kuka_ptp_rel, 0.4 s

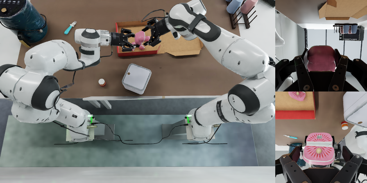R joints 25 -13 2 -132 59 125 81, 410 -21 258, -6 76 -65, -100 -8 1, 88. L joints -26 -10 -3 -143 -100 122 -49, 411 10 225, 7 -96 -26, 100 7 0, 64. Camera -156 16 1131, 27 0 -96, -1 -100 0

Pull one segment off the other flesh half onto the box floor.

R: PTP_REL {A1 0.03, A2 -0.08, A3 -0.02, A4 -0.02, A5 0.03, A6 -0.03, A7 0.02}
R: GRIP(83.6)
L: PTP_REL {A1 0.01, A2 -0.28, A3 0.02, A4 -0.17, A5 -0.03, A6 -0.01, A7 0.03}
L: GRIP(24.2)
